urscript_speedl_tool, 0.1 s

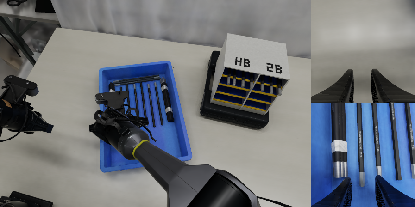R -105 600 263, -6 91 41, 99 0 14, 27. L -321 519 230, 6 97 25, 95 2 -30, 21. Camera 654, 0 87 49, 100 0 0

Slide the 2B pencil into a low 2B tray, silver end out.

speedl(in_tool([0.003, 0.004, -0.010, 0.00, 0.00, 0.00]), a=5) # right
rq_move(188) # right
speedl(in_tool([0.000, 0.000, 0.000, 0.00, 0.00, 0.00]), a=5) # left
rq_move(202) # left
